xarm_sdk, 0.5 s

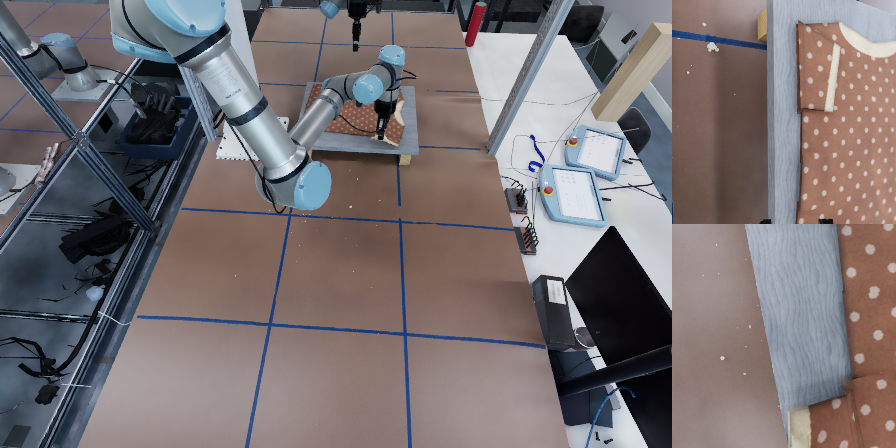R 515 -133 155, 0 0 -100, 21 98 0, 12. L 404 330 226, -1 -50 -86, -2 -86 50, 36. Camera 418 -1121 1002, -4 57 -82, 100 7 0
right.set_servo_cartesian([514.8, -132.6, 154.9, 179.8, -0.3, 168.0])
right.set_gripper_position(113)
left.set_servo_cartesian([403.6, 330.3, 226.5, 149.8, -0.1, -1.2])
left.set_gripper_position(352)

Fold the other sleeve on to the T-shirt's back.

right.set_servo_cartesian([513.8, -136.3, 134.8, 179.9, -0.3, 167.9])
right.set_gripper_position(0)
left.set_servo_cartesian([403.5, 330.3, 226.7, 149.7, -0.1, -1.2])
left.set_gripper_position(359)
